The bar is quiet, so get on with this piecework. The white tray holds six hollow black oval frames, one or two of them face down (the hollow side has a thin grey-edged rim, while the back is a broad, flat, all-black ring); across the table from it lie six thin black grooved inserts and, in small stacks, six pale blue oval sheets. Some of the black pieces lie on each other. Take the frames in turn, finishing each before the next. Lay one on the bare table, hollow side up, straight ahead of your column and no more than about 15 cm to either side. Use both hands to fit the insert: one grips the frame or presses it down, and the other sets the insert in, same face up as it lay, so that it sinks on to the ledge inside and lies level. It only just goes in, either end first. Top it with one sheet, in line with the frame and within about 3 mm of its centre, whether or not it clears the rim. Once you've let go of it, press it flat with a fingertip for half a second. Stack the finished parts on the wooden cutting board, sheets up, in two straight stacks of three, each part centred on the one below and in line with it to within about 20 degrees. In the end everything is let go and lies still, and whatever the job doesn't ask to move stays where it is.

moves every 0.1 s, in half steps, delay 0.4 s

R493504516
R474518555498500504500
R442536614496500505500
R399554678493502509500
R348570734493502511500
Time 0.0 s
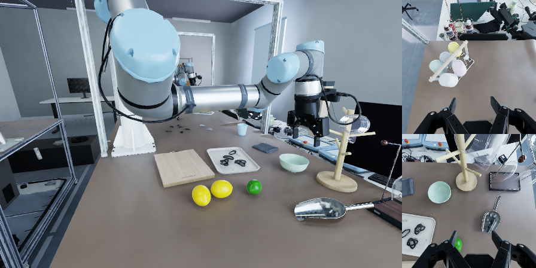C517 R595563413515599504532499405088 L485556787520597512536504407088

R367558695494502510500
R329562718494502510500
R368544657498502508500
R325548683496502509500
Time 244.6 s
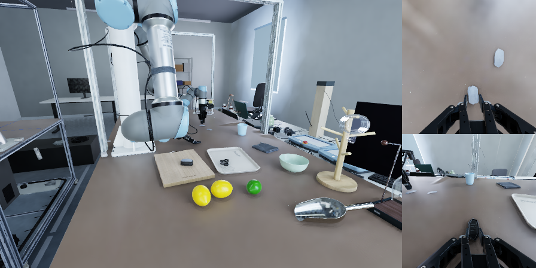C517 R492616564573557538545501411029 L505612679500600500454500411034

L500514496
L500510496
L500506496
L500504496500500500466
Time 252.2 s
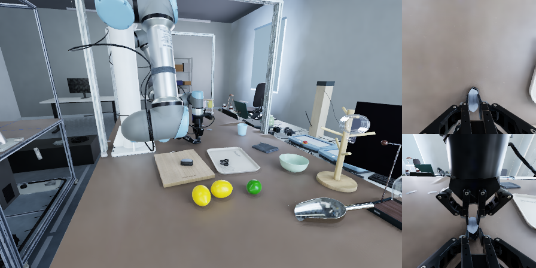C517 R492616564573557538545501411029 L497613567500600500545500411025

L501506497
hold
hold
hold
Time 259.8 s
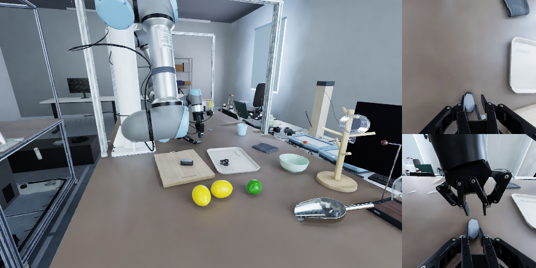C517 R492616564573557538545501411029 L503609566514597479526476406046

L493420539462554439500
L482410548461554435500
L469400558462552432500
L455392566463552429500
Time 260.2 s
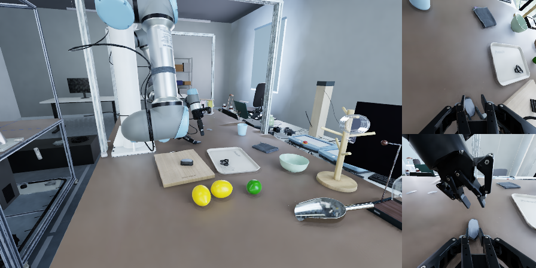C517 R492616564573557538545501411029 L505604568525588460500458409046

L444384575464550428500
L432380582466548427500
L422378588468546426500
L412378594470542425500
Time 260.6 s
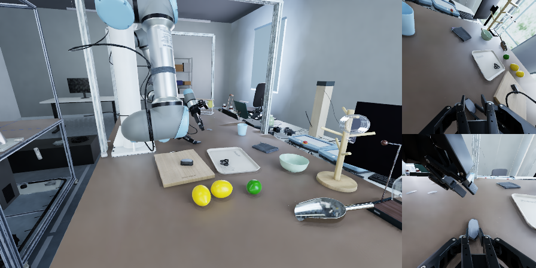C517 R492616564573557538545501411029 L504594574535572440468449420046

L403380599471540427500
L398382602473536427500
L393388603474534429500
L393394603476530433500
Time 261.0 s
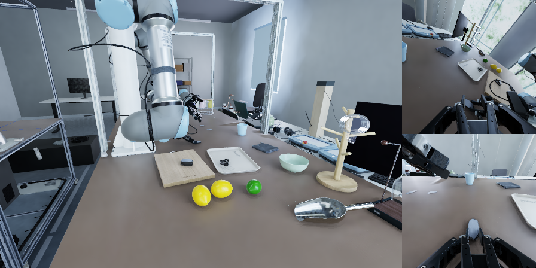C517 R492616564573557538545501411029 L497580583540550423438453437046

L396402599477526437500
L400412594477522442500
L405422587480520447500
L416432578482516455500
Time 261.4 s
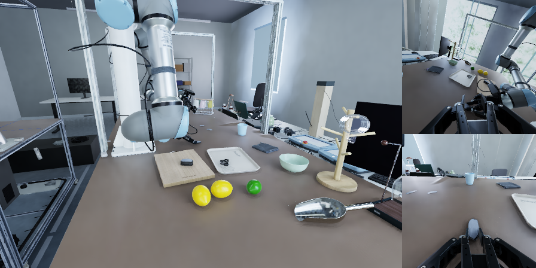C517 R492616564573557538545501411029 L484564597538526411415471455046

L426444567486514462500
L441454554489510469500
L457468537492508479500
L472480524495504487500
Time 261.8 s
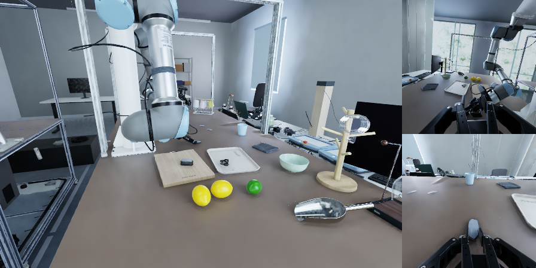C517 R492616564573557538545501411029 L472554608534509406407489465046

L484488512498502492500
L491494505
L497496502
hold
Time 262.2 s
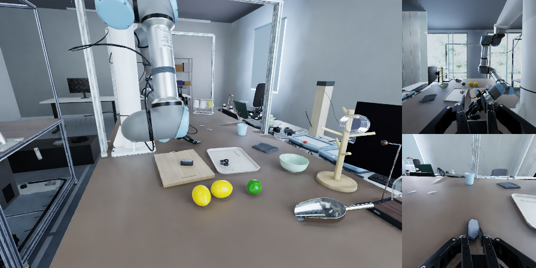C517 R492616564573557538545501411029 L465549614530501405405499470046

hold
hold
R502498499
R502496499
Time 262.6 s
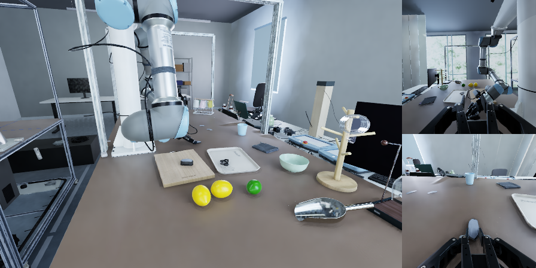C517 R492616564573557538545501411029 L464548615530500405405500470046

R500484496
R499472494
R498462492
R496452493
R496450493
R498452492
R498450492
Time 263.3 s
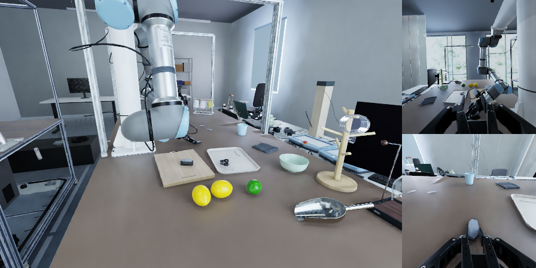C517 R492614563573557537546500411029 L464548615530500405405500470046

R498450492
R498448492
R498448492
R498446492
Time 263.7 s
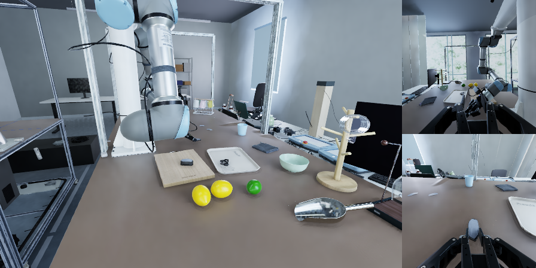C517 R491609562573557537546500411029 L464548615530500405405500470046

R498450492
R496450493
R496450493
R497448490
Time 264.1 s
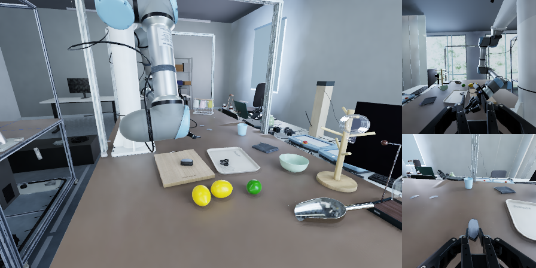C517 R491604560573557537546500411029 L464548615530500405405500470046

R497448490
R497446490
R498450492
R497462495
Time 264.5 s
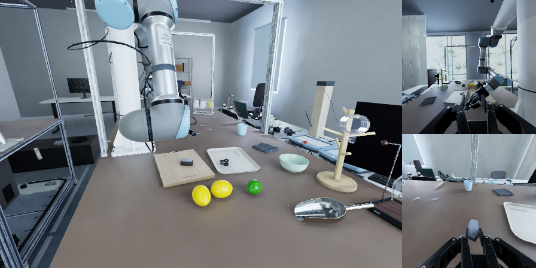C517 R491599559573557537546500411029 L464548615530500405405500470046

R499472498
R500482500
R501488502
R501492502
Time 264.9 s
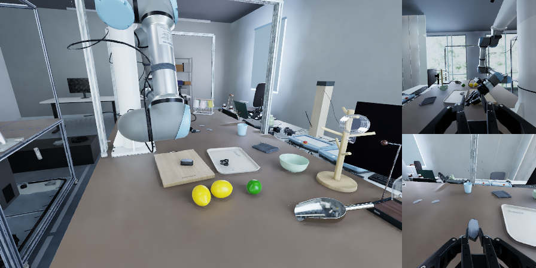C517 R490593558573557538546500411029 L464548615530500405405500470046

R501494502
R501494502
R501496502
hold
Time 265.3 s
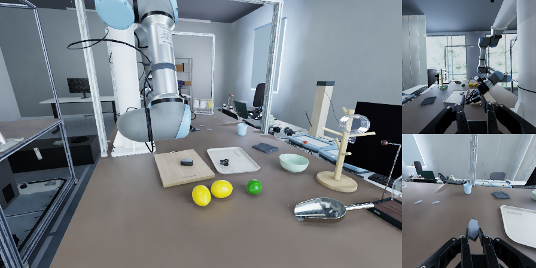C517 R490591557573557538546500411029 L464548615530500405405500470046

hold
hold
R498504497
R492512486499504503490
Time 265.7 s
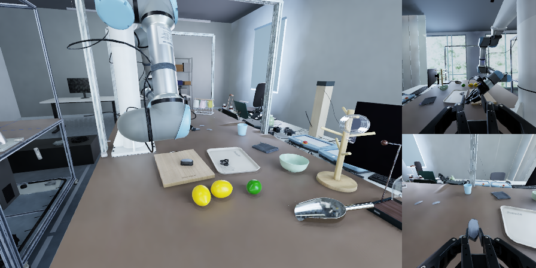C517 R490590558573557538546501411029 L464548615530500405405500470046

R482524466499508505490
R471540443496514509490
R459554420494520510490
R450564397495526512490
R445568377494530510490
R441568358496534509490
R442564344497536507490
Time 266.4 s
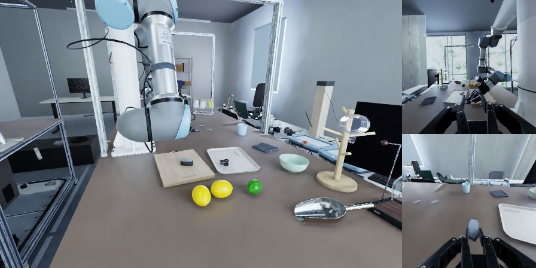C517 R489593554573559535543501410029 L464548615530500405405500470046

R444556335497538502490
R448546331497536499490
R453536330498536497490
R460524335500532493490
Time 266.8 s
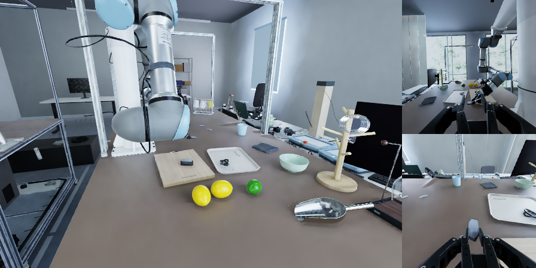C517 R482601538574563524530501405029 L464548615530500405405500470046

R467514345501528490490
R476504361503524489490
R481498381503520489490
R487496403503516489490
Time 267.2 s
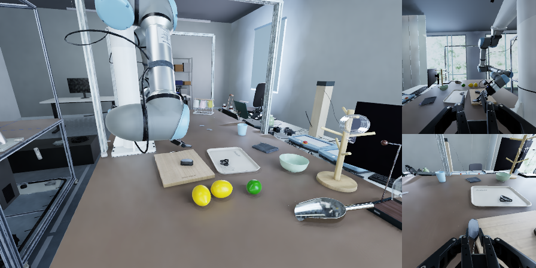C517 R476607518577563511515500401029 L464548615530500405405500470046

R490496429502512492490
R494496455501508495490
R496498474
R498500485
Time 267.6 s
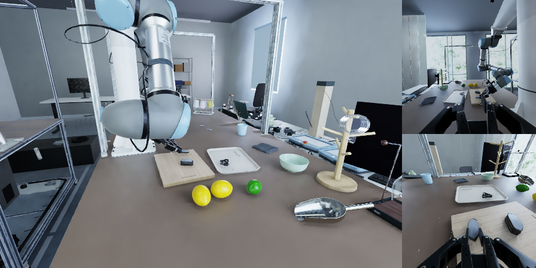C517 R473607502580559504505500400029 L464548615530500405405500470046

R498500492
R497500495
R498502497
hold
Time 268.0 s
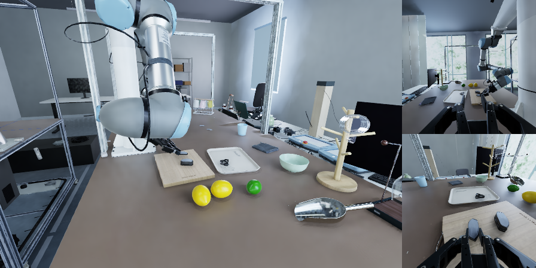C517 R472607497582557502502501400029 L464548615530500405405500470046

hold
hold
hold
R501510502
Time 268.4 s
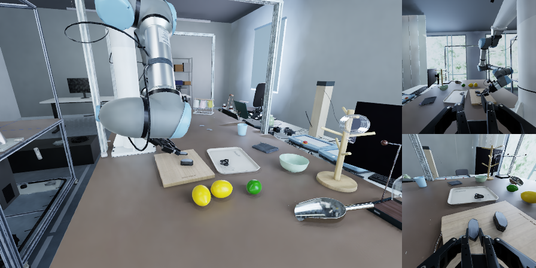C517 R472607496582557501501501400029 L464548615530500405405500470046

R500520500
R500522500
R501520502
R501518502
R501514502
R501510502
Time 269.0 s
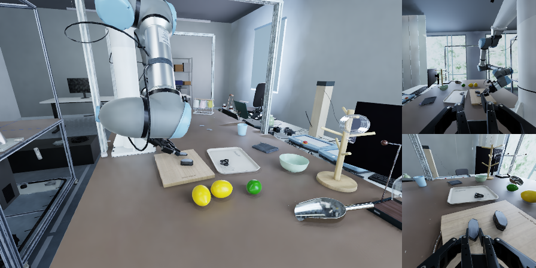C517 R472608496582558502501501400029 L464548615530500405405500470046

R501506502
R503504501
R503502501500502500514
R503500501500502500514
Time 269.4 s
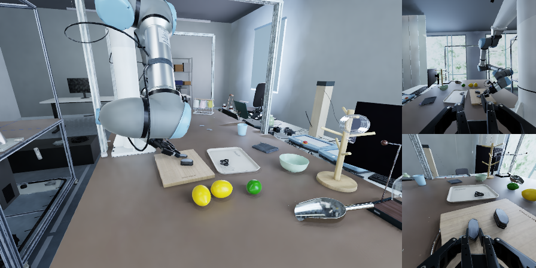C517 R472611496582558502501501400029 L464548615530500405405500470046

R501500502500502500514
R501498502500502500514
R501490502500500500507
R500482500
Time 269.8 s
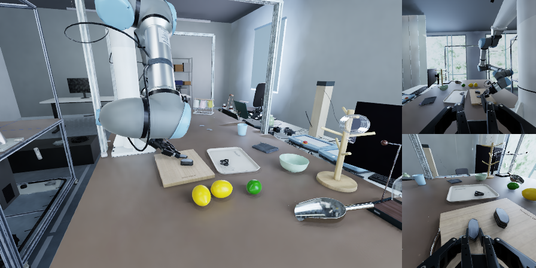C517 R472611496582558501501501400029 L464548615530500405405500470046

R500480500500500516500
R500480500501500532500
R500482500500500547500
R500484500500498556500
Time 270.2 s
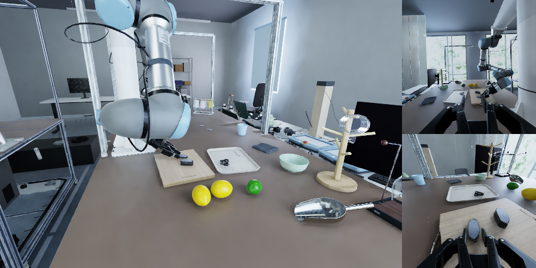C517 R472611497582557501500500400043 L464548615530500405405500470046

R498484501501498560500
R498484501501498564500
R497484502501498564500
R497484502501498564500
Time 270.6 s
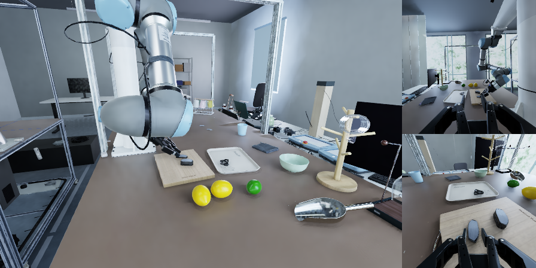C517 R472609496573568500500500400042 L464548615530500405405500470046

R497484502502496566500
R497482502502496566500
R497482502502496566500
R497482502501498564500
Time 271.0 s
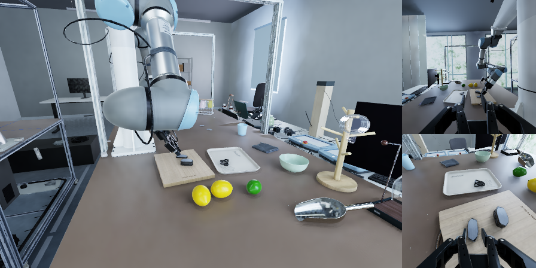C517 R472608496553585500499500400042 L464548615530500405405500470046

R497480502501498564500
R497480502501498564500
R497486502502498550500
R498488504502498534500
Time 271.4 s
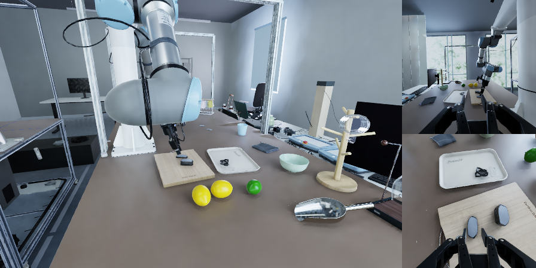C517 R472606496528596500500500400042 L464548615530500405405500470046

R499492503502498520500
R498496501501500509500
hold
hold
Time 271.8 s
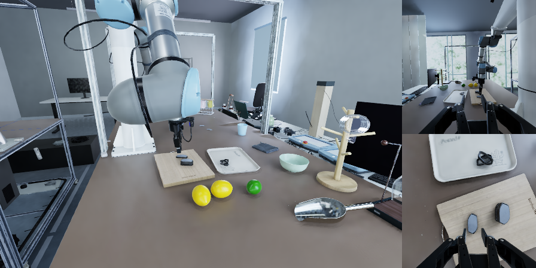C517 R472604496504600500500500400042 L464548615530500405405500470046

hold
hold
hold
R504502500500498500500
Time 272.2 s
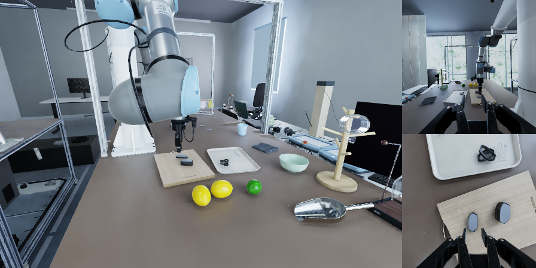C517 R472604496500600500500500400042 L464548615530500405405500470046

R516504500500494500500
R531508498499486498500
R552512497497478499500
R574518496497470499500
R594520493497464499500
R613522491497458499500
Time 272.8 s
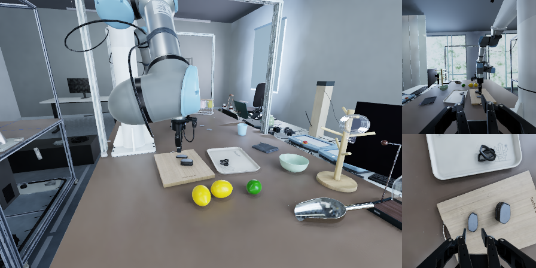C517 R473604496500600500502500400042 L464548615530500405405500470046

R630520488497452499500
R644518484497448499500
R654514481498444501500
R661510477498442501500
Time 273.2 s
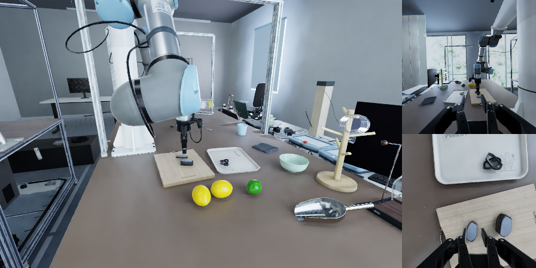C517 R482606496500600499515499401042 L464548615530500405405500470046

R663504473501442502500
R661500470501444502500
R656494468501446502500
R646490467503450501500
